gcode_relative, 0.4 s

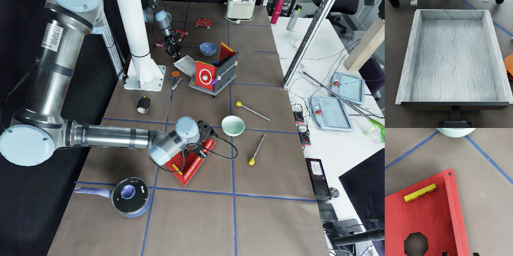R 401 -655 139, 14 20 -97, 77 -64 -2, 32. L 202 205 35, 38 -33 -87, -65 -76 0, 27. Camera 404 -1125 1024, -3 57 -82, 100 7 1

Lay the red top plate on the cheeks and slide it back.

T1 G91 G1 X0.5 Y-2.1 Z-3.4 A-0.1 B-0.9 C3.8 S31.8
T2 G91 G1 X0.0 Y0.0 Z0.0 A0.0 B0.0 C0.0 S0.0
